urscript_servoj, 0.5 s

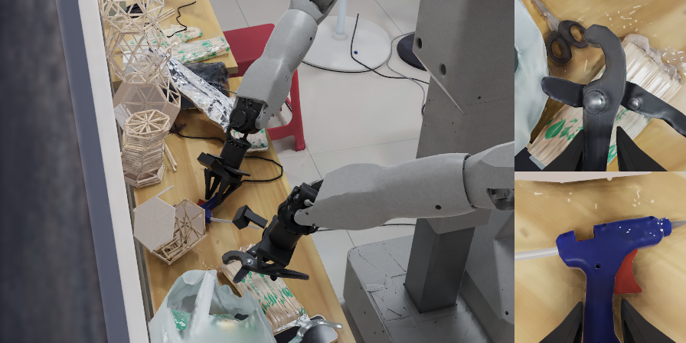R joints -43 -34 79 76 -64 -26 -11, 637 -53 35, 51 37 -78, 58 -82 -1, 30. L joints 56 57 -89 -90 75 38 -6, 598 258 110, 35 -23 -91, -54 -84 0, 26. Torso joints -241. Base. Head 0 57. Camera 888 1266 1215, -20 -75 -63, -96 26 0
servoj([-0.7464, -0.5882, 1.3849, 1.3255, -1.1251, -0.4456, -0.1928]) # right
rq_move(170) # right
servoj([0.9754, 0.9871, -1.5560, -1.5743, 1.3173, 0.6598, -0.1077]) # left
rq_move(183) # left
set_torso([-0.241])
set_base([0.000, 0.000, 0.0000])
set_head([0.0000, 0.9978])

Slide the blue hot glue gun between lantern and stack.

servoj([-0.8690, -0.6349, 1.4879, 1.1761, -0.8875, -0.3359, 0.3054]) # right
rq_move(255) # right
rq_move(255) # left
set_base([0.000, 0.000, 0.0004])
